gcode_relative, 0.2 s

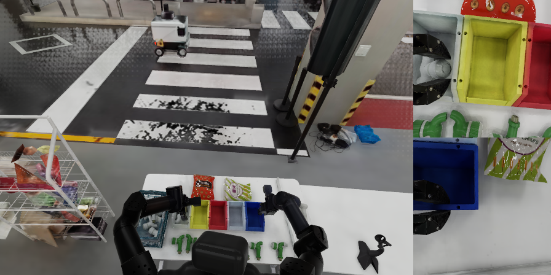R 496 -325 67, 18 0 -98, -2 -100 0, 10. L 467 184 70, 4 -11 -99, -100 -8 -3, 39. Camera -100 46 1386, 70 1 -72, 3 -100 1

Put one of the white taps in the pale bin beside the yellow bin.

T1 G91 G1 X0.0 Y0.0 Z0.0 A0.0 B0.0 C0.0 S0.0
T2 G91 G1 X0.0 Y-0.8 Z-7.9 A0.1 B0.3 C-0.1 S52.4
